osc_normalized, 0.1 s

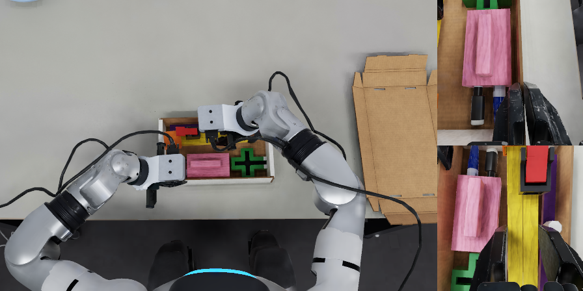R 337 19 67, -5 52 -85, 99 12 2, 26. L 248 85 48, 5 -64 -77, -100 -5 -2, 2. Camera 60 6 938, 28 1 -96, 3 -100 0

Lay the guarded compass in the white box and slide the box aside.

[0.001, -0.005, -0.012, -0.013, -0.004, 0.000, 1.00, 0.000, 0.000, 0.000, 0.000, 0.000, 0.000, 1.00]
